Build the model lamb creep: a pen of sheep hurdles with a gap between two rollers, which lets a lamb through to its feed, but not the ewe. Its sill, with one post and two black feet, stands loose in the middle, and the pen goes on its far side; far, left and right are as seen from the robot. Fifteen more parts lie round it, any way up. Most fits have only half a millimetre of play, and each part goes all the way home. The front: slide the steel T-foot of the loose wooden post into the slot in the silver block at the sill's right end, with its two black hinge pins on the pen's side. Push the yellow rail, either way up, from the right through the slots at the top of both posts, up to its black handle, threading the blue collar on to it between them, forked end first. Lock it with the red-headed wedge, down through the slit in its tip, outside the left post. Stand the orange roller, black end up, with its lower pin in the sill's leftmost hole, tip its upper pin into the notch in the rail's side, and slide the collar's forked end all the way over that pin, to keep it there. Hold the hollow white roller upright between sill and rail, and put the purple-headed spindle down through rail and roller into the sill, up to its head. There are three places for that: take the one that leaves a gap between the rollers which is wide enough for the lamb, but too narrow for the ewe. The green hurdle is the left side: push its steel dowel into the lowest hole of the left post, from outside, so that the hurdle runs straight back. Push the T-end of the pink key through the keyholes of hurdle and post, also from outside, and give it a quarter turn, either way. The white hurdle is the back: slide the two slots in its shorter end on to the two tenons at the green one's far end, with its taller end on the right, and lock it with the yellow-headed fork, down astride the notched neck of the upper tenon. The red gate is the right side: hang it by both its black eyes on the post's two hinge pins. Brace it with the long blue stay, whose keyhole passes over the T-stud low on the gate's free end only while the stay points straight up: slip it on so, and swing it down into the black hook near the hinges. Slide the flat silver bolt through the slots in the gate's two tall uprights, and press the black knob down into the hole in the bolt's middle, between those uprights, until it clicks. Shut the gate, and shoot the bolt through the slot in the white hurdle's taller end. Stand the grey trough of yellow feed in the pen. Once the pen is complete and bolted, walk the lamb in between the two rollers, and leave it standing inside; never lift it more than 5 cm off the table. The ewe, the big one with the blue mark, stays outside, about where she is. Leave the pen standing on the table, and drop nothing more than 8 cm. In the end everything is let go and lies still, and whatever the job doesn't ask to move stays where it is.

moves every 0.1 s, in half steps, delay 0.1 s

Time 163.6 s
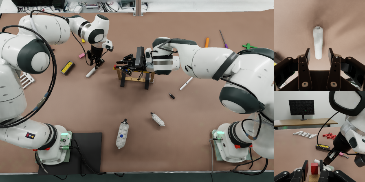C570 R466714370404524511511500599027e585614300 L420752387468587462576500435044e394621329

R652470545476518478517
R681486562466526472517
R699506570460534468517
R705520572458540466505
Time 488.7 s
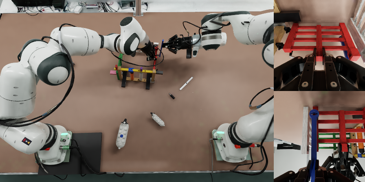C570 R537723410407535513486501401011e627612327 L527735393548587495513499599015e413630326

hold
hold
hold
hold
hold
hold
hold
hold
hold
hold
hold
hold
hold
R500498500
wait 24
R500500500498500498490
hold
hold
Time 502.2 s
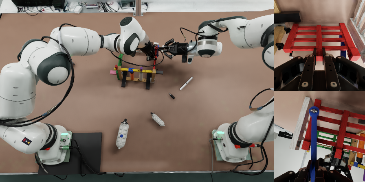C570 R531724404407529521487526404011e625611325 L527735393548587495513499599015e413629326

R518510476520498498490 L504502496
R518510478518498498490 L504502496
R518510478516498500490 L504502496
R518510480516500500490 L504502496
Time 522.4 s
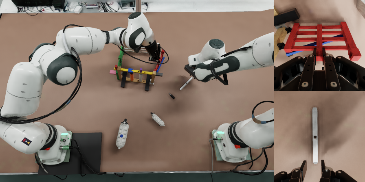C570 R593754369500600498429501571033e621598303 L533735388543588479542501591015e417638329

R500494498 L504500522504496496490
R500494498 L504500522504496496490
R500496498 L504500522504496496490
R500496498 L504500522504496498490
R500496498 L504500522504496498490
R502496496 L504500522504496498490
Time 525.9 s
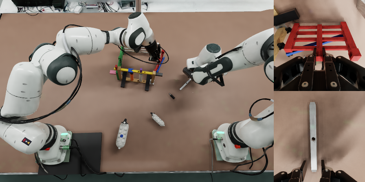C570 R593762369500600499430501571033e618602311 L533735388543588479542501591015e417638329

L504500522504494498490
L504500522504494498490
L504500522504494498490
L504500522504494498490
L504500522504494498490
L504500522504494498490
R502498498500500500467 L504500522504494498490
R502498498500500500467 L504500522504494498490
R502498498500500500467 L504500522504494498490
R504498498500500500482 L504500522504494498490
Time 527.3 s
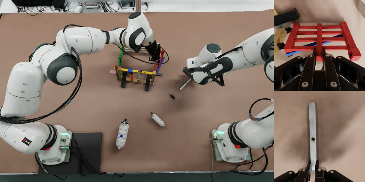C570 R593762369500600499430501571012e618602311 L533735388543588479542501591015e417638329

R502498496 L504500522504494498490
R502498496 L504500522504494498490
R502498496 L504500522504494498490
R502498496 L504500522504494498490
R502498496 L504500522504494498490
L504500522504494498490
L504500522504494498490
L504500522504494498490
L504500522504494498490
R498498504 L504500522504494498490
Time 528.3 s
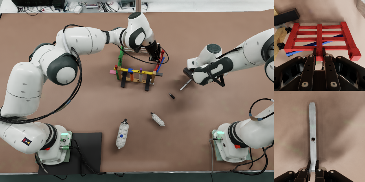C570 R593762369500600499430501572012e618602310 L533735388543588479542501591015e417638329

R498498504 L504500522504494498490
R498498504 L504500522504494498490
R498498504 L504500522504494498490
R498498504 L504500522504494498490
R498500504 L504500522504494498490
L504500522504494498490
L504500522504494498490
L504500522504494498490
R498484502 L504500516504494498490
R498466502 L504500510504494498490
R490440522500496500490 L502500504504494498490
R484418536 L502500498504494498490
R465412582496488498490 L502500498504494498490
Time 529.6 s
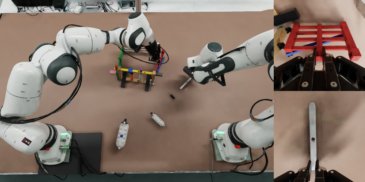C570 R592758371500600500430499571012e619600308 L533735388543588479542501591015e417638329

R449414622496482498490 L500500498504494498490
R435422655496476498490 L500502498504496498514
R428434673496472498490 L500502498504496498514
R424448681494470498490 L498502498504496498514
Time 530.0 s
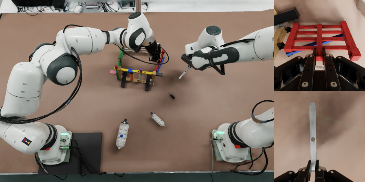C570 R585742387500600502425499566012e621599305 L534735388544588480542500591020e417638329

R420462685494468498490 L498500500504494498500
R418472685492468498490 L492488504504494498500
R416476687492468498490 L486476508504494498500
R420488671492470498490 L476458510502494498500
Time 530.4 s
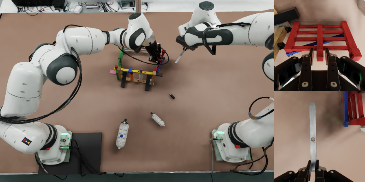C570 R575730412500600502416499554012e617605315 L534735388544588480542500591029e416638329

R426496657494474498490 L468442512502494498500
R435510631494478498490 L454422488502490494500
R441520611494482498490 L442404461500484490500
R443530581494484498490 L427394411496472482517
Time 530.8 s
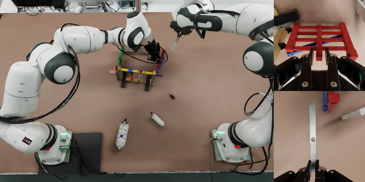C570 R566725433501600502411500545012e613616328 L532733389545587480540500592029e414635329

R441538561494486498490 L409394369494462476517
R448542532494488500490 L395414353494462478516
R452542512494490500490 L381438351496464484500
R460538498494492498490 L403480393500472494500
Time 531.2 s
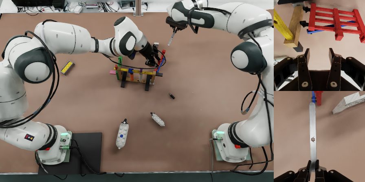C570 R561727441500600502409499542012e610626335 L529719373561577483526501597046e404619323

R466532490494492498490 L433512435504480500500
R470528488496494496490 L464524476504486502500
R472528488496494496490 L490522498504490500500
R476528490496494496490 L502518510504492500500
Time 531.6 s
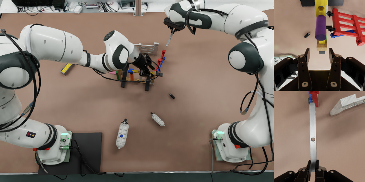C570 R558728441500600501409499541012e609628336 L521721360562577486519502598046e398610316

R480526492496496498490 L510516512504492498500
R484526494496496498490 L514514514504494498500
R486526494 L514510518506494498500
R486526494 L510504522506494498500
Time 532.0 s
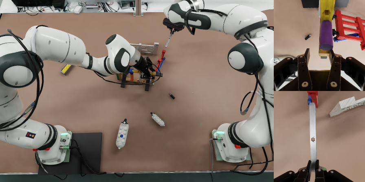C570 R557728440500600501408500540012e608628335 L523725358562577486518503598046e399612318

R486526494 L504498522506494498500
R486524496 L500494524506494498500
R488516498 L498492524506494500500
R494506502 L498490522506494500500
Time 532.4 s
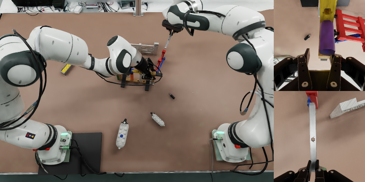C570 R556731439501600500408500539012e607629336 L524727358563577486518503598046e401613319

R500500504 L498490522506494500500
R504494504 L498490522506494500500
R506494502 L496492522506494500500
R504496500 L498492522506494500500
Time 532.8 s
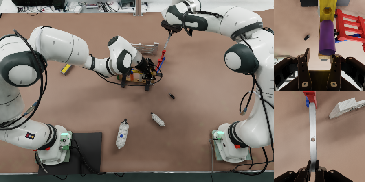C570 R555732440501600500408501539012e607631337 L525727358563577486518503598046e401613319

L498492522506494500500
R498500496 L498492522506494500500
R498500496 L496492522506494500500
R498500496 L496490524506494500500
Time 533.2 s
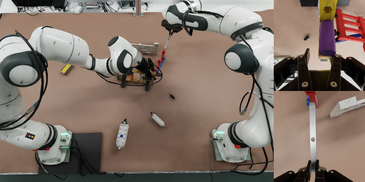C570 R555731440501600500408501539012e607631337 L525728358563577486518503598046e401614319

L494490520504494498500
L496490512502496500460
L496492506500498500460
L496492500500498500460
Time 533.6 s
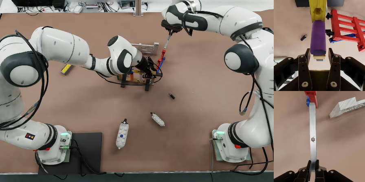C570 R555732440501600500408501538012e606631337 L525727361563577489516500599035e402614319

L496492498500498500474
L496494498500498500475
L496494496500500500475
L496494496
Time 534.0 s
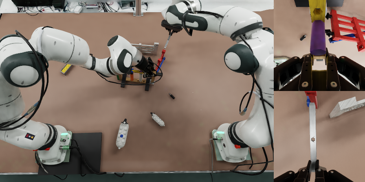C570 R555732440501600500408501538012e606631337 L525727361563577489516500599025e402614319

L496494496
L496494496
L496494496
L496494496
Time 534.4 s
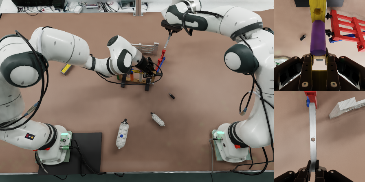C570 R555732440501600500408501539012e606631337 L525727361563577490516501599025e402614318

L496494496
L496494498
L498496498
hold
hold
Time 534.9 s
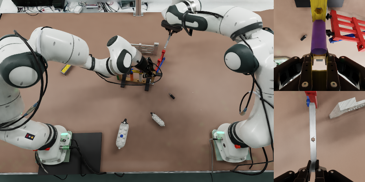C570 R555732440501600499408501539012e606631337 L524727360563577490516500599025e402613318

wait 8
R500502500
R502504498500502500490
R502504496
R502504496
R500502496
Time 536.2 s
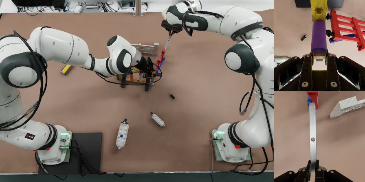C570 R555732439501600499408502539012e607630336 L524727360563577489516501599025e401613318

R500502498500504500490
R500502498
R500502498
R500504498
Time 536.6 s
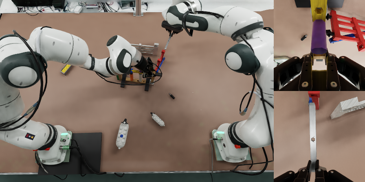C570 R556732438501600498408502539012e607630336 L524727360563577489516501599025e401613318

R498504498502506500490
R498502498502506500490
R496502498502506502490
R496500500502506502490
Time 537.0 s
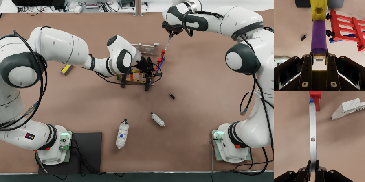C570 R556733437501600498408502539012e607630336 L524727360563577489516501599025e401613318

R496500500502506500490
R496500502504506500490
R496500502504506500490
R494502500504506500490
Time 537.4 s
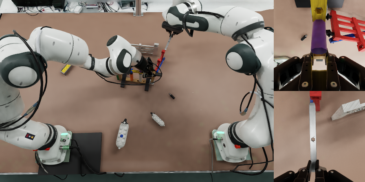C570 R556733437501600498408502539012e607629336 L524727360563577489516501599025e401613318

R494502500502506500490
R494500500
R494500500
R494500498
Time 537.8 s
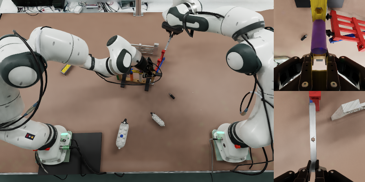C570 R556733437501600498408502540012e607629335 L524727360563577489516501599025e401613318

R494500498
R492500496
R492500498
R490500498
R490500498
R490500498
R490500496
R492500498
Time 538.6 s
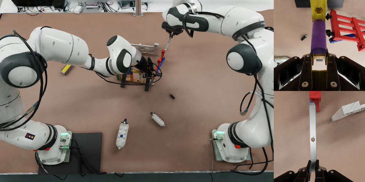C570 R556733436501600498409502540012e607628335 L524727360563577489516500599025e401613318

R494500498
R496500500
R496500502
R496500502
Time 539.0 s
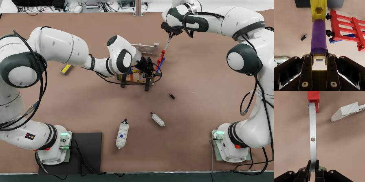C570 R555733436501600498409502541012e607628335 L524727360563577489516500599025e401613318

hold
hold
hold
hold
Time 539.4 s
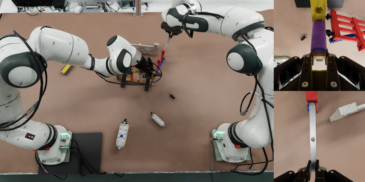C570 R555733435501600498409501542012e607628335 L524727360563577489516500599025e401613318

hold
hold
hold
R500502500
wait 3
R502502500
R502502500
R500500498
hold
R500500496
hold
R500498496
R500498496
R500496494
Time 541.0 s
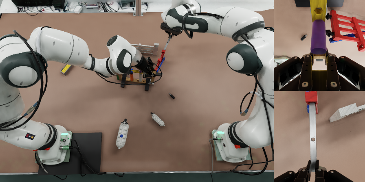C570 R554733435501600499409501542012e607628335 L524727361563577489516500599025e401613318

R498496492
R498496490
R498496488
R498496486
R498496484
R498496486
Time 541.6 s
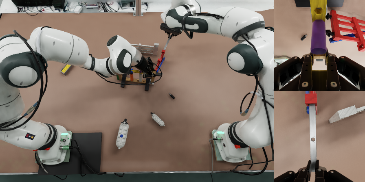C570 R554733434501600499409501542012e607627334 L525727361563577489516500599025e401613318

R498498488
R500498490
R500498492
R500498494
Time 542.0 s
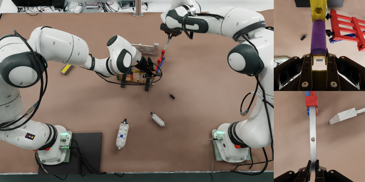C570 R553733433501600499409501542012e607627334 L525727361563577489516500599025e401613318

R500498494
R502498496
hold
hold
hold
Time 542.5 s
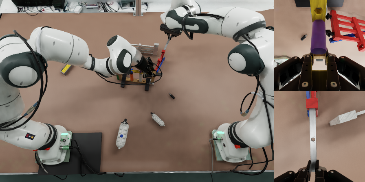C570 R553733433501600498409501542012e607626333 L525727361563577489516500599025e401613318

hold
hold
hold
hold
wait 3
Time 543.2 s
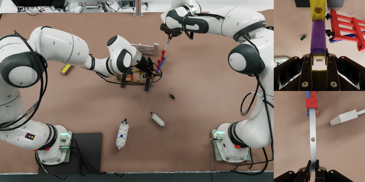C570 R554733433501600499409501542012e607626333 L525727361563577489516500599025e401613318

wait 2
R494500492
R490500484
R488500476
R488500470
R488500466
R490500464
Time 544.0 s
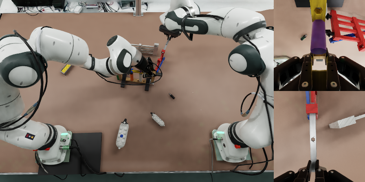C570 R552733430501600499409501541012e606625332 L525727361563577489516500599025e401613318

R490500464
R490500464
R490500464
R490500464
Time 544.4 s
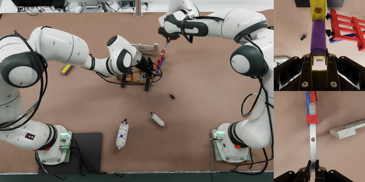C570 R550733426501600499409502541012e606622330 L525727361563577489516500599025e401613318

R488500464
R488498466
R490498470
R492498476
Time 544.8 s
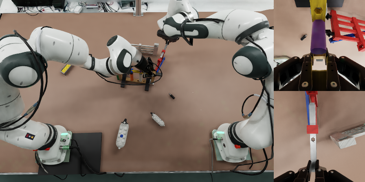C570 R548733422501600499409502541012e606620328 L525727361563577489516500599025e401613318

R494500482
R494500486
R494500488
R494498490
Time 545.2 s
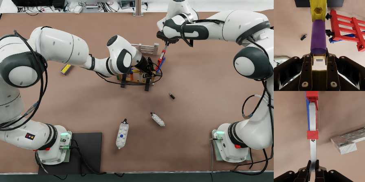C570 R548733419501600499409502542012e606618326 L525727361563577489516500599025e401613318

R494498490
R494498490
R494498490
R494500490
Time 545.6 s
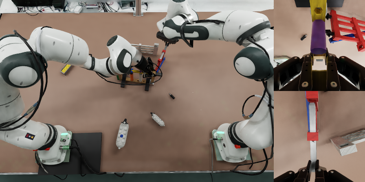C570 R548733419501600499409502542012e606618326 L525727361563577489516500599025e401613318

R492500490
R492500490
R490498486
R490498484
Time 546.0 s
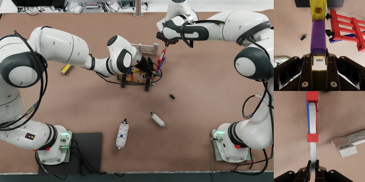C570 R547733418501600499409502542012e606618326 L525727361563577489516500599025e401613318

R490498482
R490498480
R488498480
R488500478
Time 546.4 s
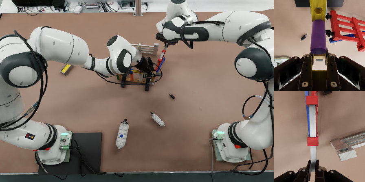C570 R547733416501600499409502542012e606617325 L525727361563577489516500599025e401613318

R488500478
R488502476
R488502476
R486502476 L498498504
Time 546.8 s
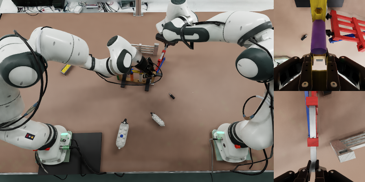C570 R546732416501600500409501542012e606616324 L525727360563577489516500599025e402613318

R486504474 L498498504
R484504474 L498498504
R484504474 L498498504
R484504474 L498498504
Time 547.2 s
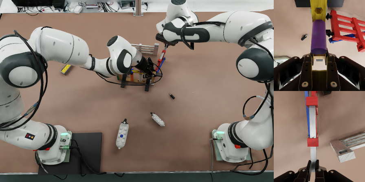C570 R546732415501600500409501542012e606616324 L525727360563577489516500599025e402613318

R484504474 L498498504
R484506474 L498498504
R488502480 L498498504
R498498496
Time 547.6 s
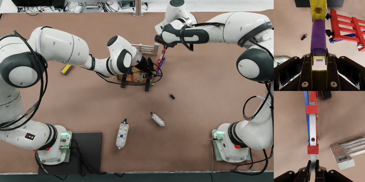C570 R544733412501600499409502541012e606615323 L525727360563577489516500599025e402613318

R506496504
R508498508
R508498510
R506500508
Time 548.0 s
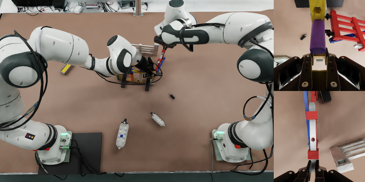C570 R544733411501600499409502541012e606615323 L525726361563577490516500599025e401613318

R506500508
R502500506
hold
hold
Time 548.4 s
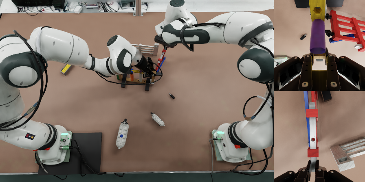C570 R545733412501600499409502542012e606615323 L525726361563577490516500599025e401613318

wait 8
R498500502500498500514 L498502498500500500516
R498500502500498500514 L498502498500500500516
R498500502500498500514 L498502498500500500516
R498502502500498500507 L496504496500500500507
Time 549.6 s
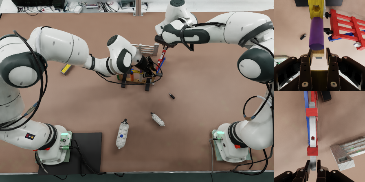C570 R545732412501600499409501542022e606615323 L525725361564577490516500599037e401613318

L494516492
R500504498 L494524490
R500504498 L494524492
R500504498 L496520496
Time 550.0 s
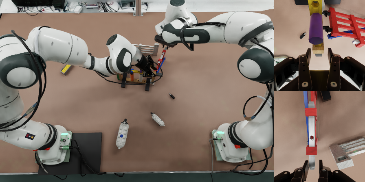C570 R544732412501600499409501541026e606615323 L525724361563577490516499599041e401612317

R500504498 L500514500
L504508502
L506502502
L506498504
